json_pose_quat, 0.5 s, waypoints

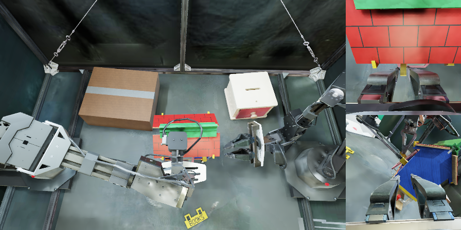R 33 -154 122, -30 95 4, 71 20 68, 19. L -22 13 138, 47 5 -88, 6 -100 -2, 12. Camera -154 8 792, 42 3 -91, 3 -100 -1
{"right": {"position": [0.033, -0.154, 0.122], "rotation": [0.387, -0.176, -0.669, -0.610], "gripper": 0.019}, "left": {"position": [-0.022, 0.013, 0.138], "rotation": [0.018, -0.970, -0.028, -0.243], "gripper": 0.012}}

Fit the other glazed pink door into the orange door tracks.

{"right": {"rotation": [0.388, -0.174, -0.670, -0.609], "gripper": 0.018}, "left": {"position": [-0.019, 0.013, 0.144], "rotation": [0.022, -0.967, -0.034, -0.253], "gripper": 0.000}}
